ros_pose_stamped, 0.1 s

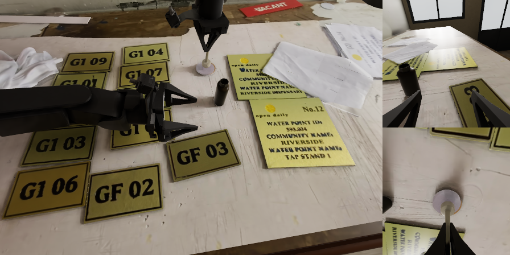R 660 -26 84, 2 0 -100, 97 25 2, 5. L 436 18 75, 1 -100 -10, -100 -1 -8, 68. Base. Camera 219 25 386, 50 -1 -86, -1 -100 1
right_pose: {position: {x: 0.6601, y: -0.0258, z: 0.0836}, orientation: {x: 0.613, y: 0.790, z: 0.006, w: 0.005}}
right_gripper: {position: 0.0051}
left_pose: {position: {x: 0.4363, y: 0.0178, z: 0.0750}, orientation: {x: 0.505, y: -0.541, z: 0.498, w: 0.452}}
left_gripper: {position: 0.0681}
base: {forward: 0.0000, left: 0.0000, turn_left: 0.000}

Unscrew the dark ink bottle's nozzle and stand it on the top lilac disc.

right_pose: {position: {x: 0.6566, y: -0.0249, z: 0.0758}, orientation: {x: 0.612, y: 0.791, z: 0.001, w: 0.000}}
right_gripper: {position: 0.0000}
left_pose: {position: {x: 0.4346, y: 0.0173, z: 0.0749}, orientation: {x: 0.505, y: -0.542, z: 0.497, w: 0.453}}
left_gripper: {position: 0.0693}
